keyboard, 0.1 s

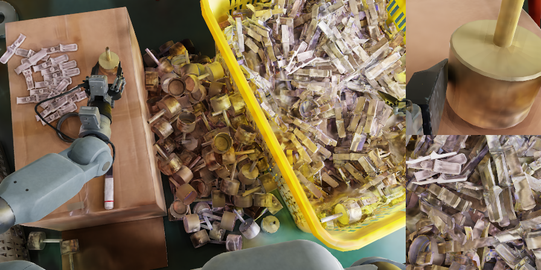R 445 913 397, -44 57 69, 83 -2 55, 101. L -258 1072 513, 3 28 96, 100 -1 -3, 57. Camera 1105, 0 96 28, 100 0 0

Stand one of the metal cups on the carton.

L> f1 s1 z23
